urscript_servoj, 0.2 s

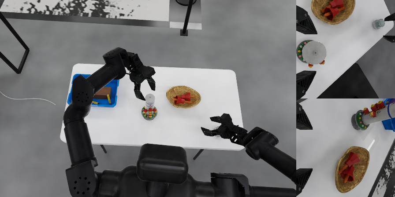R joints -9 -97 43 -121 -65 8 14, 401 -288 152, 44 51 -74, 76 -65 0, 81. L joints -102 26 -113 -60 44 -8 -82, 498 67 276, -28 -40 -87, -82 57 0, 77. Camera -26 35 1298, 44 3 -90, 9 -100 1
servoj([-0.1645, -1.6992, 0.7568, -2.1185, -1.1311, 0.1475, 0.2370]) # right
rq_move(64) # right
servoj([-1.7773, 0.4592, -1.9651, -1.0418, 0.7648, -0.1476, -1.4278]) # left
rq_move(73) # left

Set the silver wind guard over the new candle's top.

servoj([-0.1411, -1.7324, 0.8170, -2.0521, -1.1176, 0.0461, 0.2739]) # right
rq_move(63) # right
rq_move(70) # left
